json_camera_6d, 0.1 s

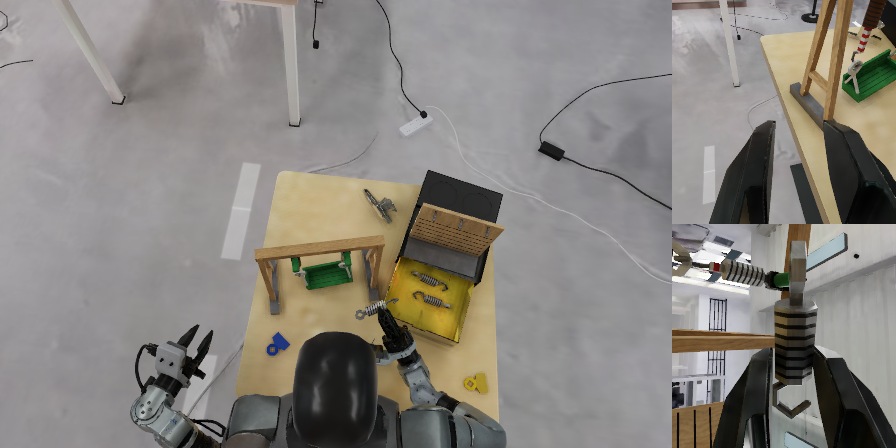R 98 185 926, -48 -87 -10, -2 13 -99, 20. L -274 224 880, 37 -69 62, 92 35 -16, 27. Camera 1073, 2 -42 -91
{"right": {"position": [0.098, 0.185, 0.926], "rotation": [-0.876, 0.475, 0.083, -0.025, 0.128, -0.991], "gripper": 0.020}, "left": {"position": [-0.274, 0.224, 0.880], "rotation": [0.105, -0.633, -0.767, 0.922, 0.351, -0.163], "gripper": 0.027}}

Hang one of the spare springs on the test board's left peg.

{"right": {"position": [0.098, 0.185, 0.926], "rotation": [-0.876, 0.475, 0.082, -0.024, 0.128, -0.992], "gripper": 0.000}, "left": {"position": [-0.272, 0.223, 0.881], "rotation": [0.096, -0.627, -0.773, 0.918, 0.357, -0.175], "gripper": 0.026}}
